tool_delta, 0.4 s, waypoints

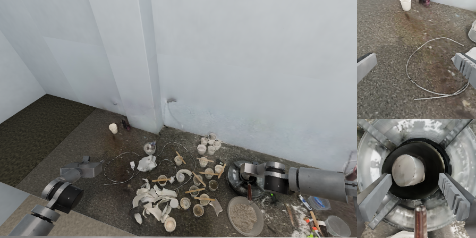R 401 824 395, 8 94 34, 97 0 -24, 47. L -444 741 422, -3 67 74, 100 2 2, 77. Base. Camera 956, 0 71 71, 100 0 0

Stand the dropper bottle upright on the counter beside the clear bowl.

R508501469500500500499 L500500500500500500500 B500500500
